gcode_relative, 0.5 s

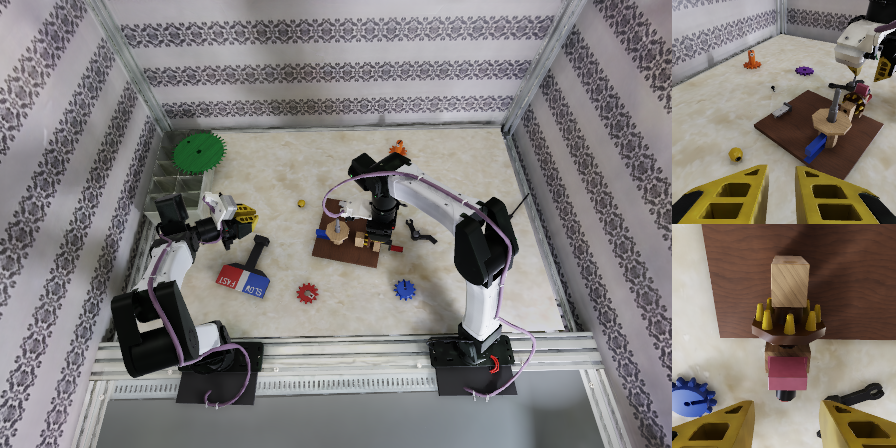R 290 -97 109, -1 -3 -100, 98 -22 0, 31. L 295 221 185, 46 -86 -21, -88 -47 1, 12. Camera -177 22 957, 50 0 -87, -2 -100 -1

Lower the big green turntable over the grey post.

T1 G91 G1 X-0.3 Y-0.2 Z-1.1 A0.0 B0.0 C0.0 S30.0
T2 G91 G1 X0.0 Y0.0 Z0.0 A0.0 B0.0 C0.0 S11.3
